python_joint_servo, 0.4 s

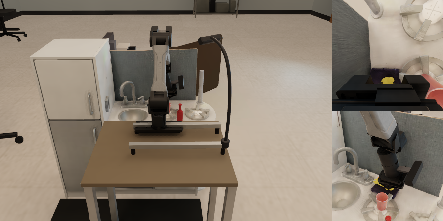R joints -2 127 70 -19 12 88, 420 -7 32, 23 -21 -95, -97 0 -23, 25. Camera -962 -36 740, 87 1 -49, 0 -100 0
arm.servo_j([-0.038, 2.214, 1.218, -0.333, 0.205, 1.532])
arm.gripper.move(0.025)

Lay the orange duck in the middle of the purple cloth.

arm.servo_j([-0.045, 2.215, 1.215, -0.286, 0.201, 1.520])
arm.gripper.move(0.013)
